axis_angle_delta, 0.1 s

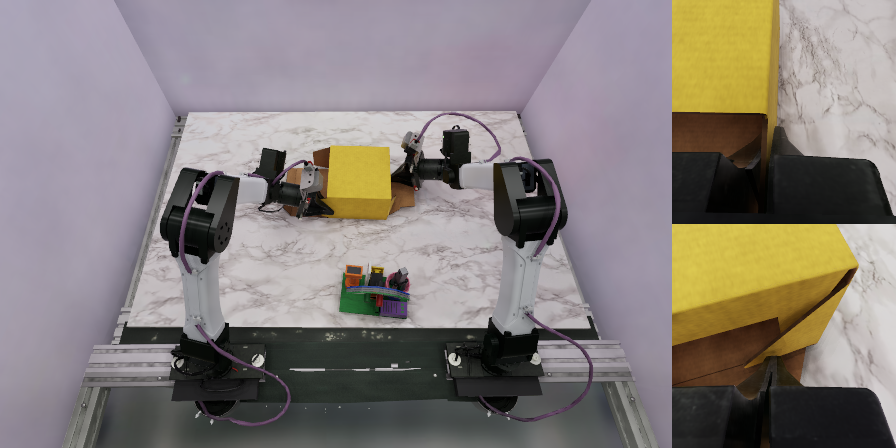R 488 -122 39, 31 88 -37, 94 -34 -1, 0. L 377 56 47, -5 -96 -27, -100 6 0, 2. Camera -107 49 848, 48 -1 -88, -1 -100 0

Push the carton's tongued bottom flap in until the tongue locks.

right position: -1.3 -1.6 1.3; rotation: 0.02 -0.23 0.97 2.0
left position: 0.2 0.0 -0.2; rotation: 0.57 -0.64 0.51 0.9; gripper: 0.0
